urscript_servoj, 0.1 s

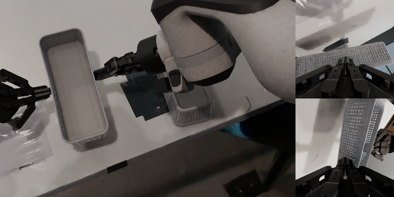R joints -9 32 18 -104 74 137 70, 693 -27 119, 29 80 -53, -37 60 71, 1. L joints 18 36 -16 -102 -74 119 -64, 687 107 111, 23 -90 -37, 89 4 46, 1. Camera 144 43 859, 52 -16 -84, -29 -96 0
servoj([-0.1495, 0.5530, 0.3184, -1.8167, 1.2850, 2.3850, 1.2192]) # right
rq_move(251) # right
servoj([0.3187, 0.6268, -0.2878, -1.7795, -1.2886, 2.0756, -1.1151]) # left
rq_move(251) # left

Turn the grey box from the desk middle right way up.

servoj([-0.0107, 0.5680, 0.2054, -1.7324, 0.9547, 2.3496, 1.6907]) # right
rq_move(255) # right
servoj([0.2365, 0.6304, -0.2335, -1.7299, -1.1472, 2.1041, -1.4487]) # left
rq_move(254) # left
